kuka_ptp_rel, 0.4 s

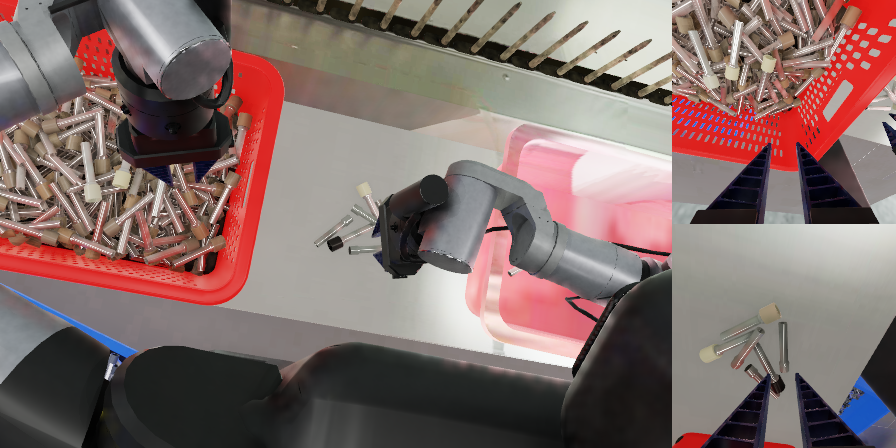R joints -48 -28 70 -98 -45 81 64, 245 -30 68, 0 0 -100, -97 -24 0, 29. L joints -42 77 -42 -114 90 89 25, 254 276 238, -20 -7 -98, 34 -94 0, 30. Camera 98 208 966, 18 -18 -97, 16 -96 21

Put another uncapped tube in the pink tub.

R: PTP_REL {A1 1.51, A2 1.59, A3 1.29, A4 4.96, A5 1.78, A6 -3.74, A7 -1.88}
R: GRIP(30.1)
L: GRIP(30.0)
